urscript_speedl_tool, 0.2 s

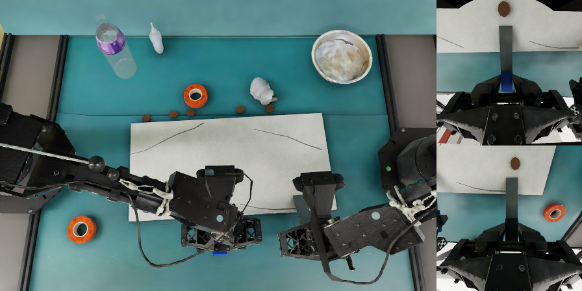R 188 725 12, 4 100 0, 99 -4 10, 25. L -5 733 18, -3 99 -10, 100 3 3, 27. Camera 792, -1 96 29, 100 1 0

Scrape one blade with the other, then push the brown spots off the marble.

speedl(in_tool([0.117, 0.002, 0.000, 0.00, 0.00, 0.00]), a=5) # right
rq_move(255) # right
speedl(in_tool([0.111, -0.001, -0.011, 0.00, 0.00, 0.00]), a=5) # left
rq_move(255) # left
